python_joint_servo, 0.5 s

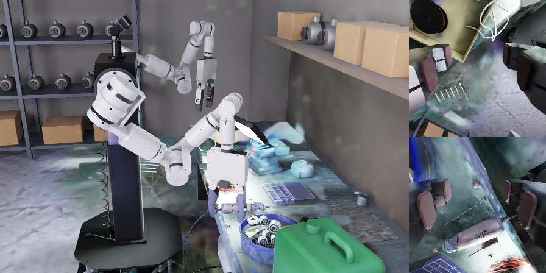R joints 140 -102 -72 -92 150 -134 -83, 418 -429 56, 2 1 -100, -83 56 -1, 101. L joints -150 -73 113 -105 -69 148 -22, 442 440 259, -8 -2 -100, -65 -76 7, 102. Camera 134 -1829 914, 13 93 -34, 99 -14 0
right.servo_j([2.449, -1.774, -1.259, -1.604, 2.622, -2.347, -1.455])
right.gripper.move(0.101)
left.servo_j([-2.610, -1.271, 1.969, -1.839, -1.212, 2.585, -0.388])
left.gripper.move(0.102)

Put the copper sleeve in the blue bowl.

right.servo_j([2.412, -1.750, -1.297, -1.578, 2.691, -2.326, -1.526])
right.gripper.move(0.061)
